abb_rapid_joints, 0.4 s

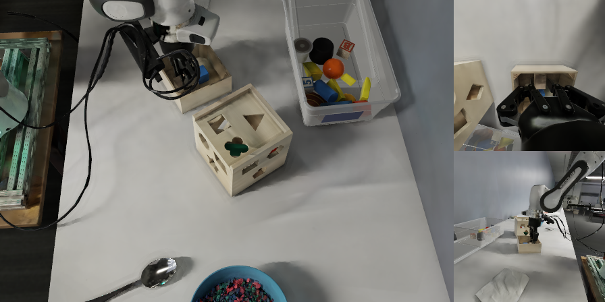R joints 5 2 -7 -143 0 146 -26, 471 -13 37, 0 0 -100, -44 90 0, 40. Camera 533 -614 842, 3 45 -89, 100 -7 0
MoveAbsJ [5.4,1.5,-6.9,-142.9,-0.1,145.6,-26.5], vmax, fine, tool0;
g_MoveTo 39.9;

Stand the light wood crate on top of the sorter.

MoveAbsJ [8.0,-5.1,-3.4,-140.5,-1.0,136.2,-19.7], vmax, fine, tool0;
g_MoveTo 39.1;
